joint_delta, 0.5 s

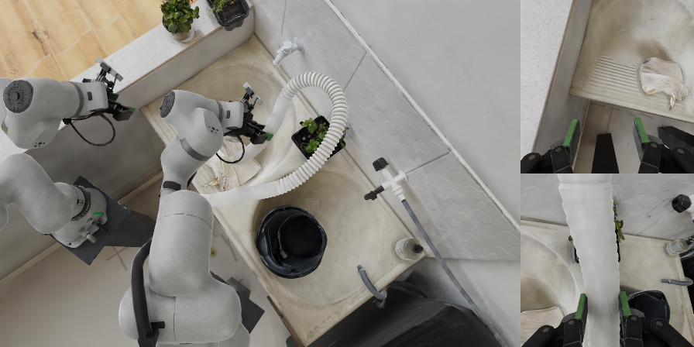R joints -2 -2 37 -122 -48 114 74, 531 -125 329, 42 -54 -73, -34 -84 43, 39. L joints -15 -61 6 -162 8 128 -9, 352 255 377, 43 -6 -90, -6 -100 3, 65. Camera 234 -316 1413, 17 12 -98, 57 -82 0

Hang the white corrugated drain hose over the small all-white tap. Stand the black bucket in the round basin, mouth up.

R545622507577352484645461 L563460558508549473567499
